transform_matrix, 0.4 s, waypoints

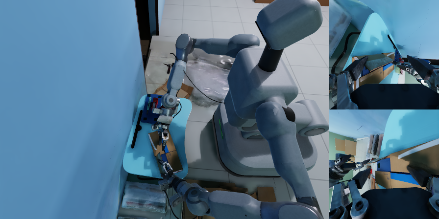R 456 182 66, 15 78 -61, 21 -63 -75, 101. L 464 303 102, 58 -64 -50, 17 -51 84, 101. Camera 433 573 1082, 0 -55 -83, -100 -1 0
right matrix: 0.965 0.212 0.152 0.456 0.015 -0.628 0.778 0.182 0.260 -0.748 -0.610 0.066; gripper: 0.101
left matrix: 0.795 0.167 0.583 0.464 0.575 -0.512 -0.638 0.303 0.192 0.843 -0.503 0.102; gripper: 0.101

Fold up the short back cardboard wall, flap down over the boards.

right matrix: 0.968 0.208 0.143 0.453 0.024 -0.639 0.769 0.180 0.252 -0.741 -0.623 0.059
left matrix: 0.803 0.166 0.572 0.427 0.567 -0.506 -0.650 0.280 0.181 0.847 -0.501 0.076
